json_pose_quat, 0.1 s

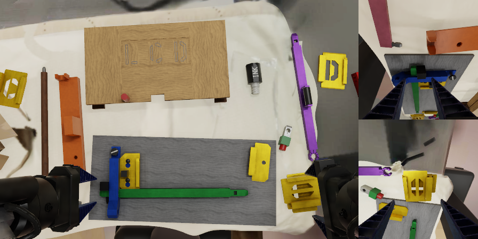R 212 -295 79, 1 -4 -100, -99 -14 0, 88. L 215 171 40, 1 -30 -95, 100 2 1, 50. Camera 304 1 749, 10 -3 -100, 0 -100 3
{"right": {"position": [0.212, -0.295, 0.079], "rotation": [0.010, 0.756, -0.654, 0.015], "gripper": 0.088}, "left": {"position": [0.215, 0.171, 0.040], "rotation": [0.113, 0.694, 0.704, -0.104], "gripper": 0.050}}

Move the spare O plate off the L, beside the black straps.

{"right": {"position": [0.212, -0.294, 0.062], "rotation": [0.014, 0.756, -0.654, 0.013], "gripper": 0.089}, "left": {"position": [0.215, 0.167, 0.027], "rotation": [0.112, 0.694, 0.703, -0.107]}}
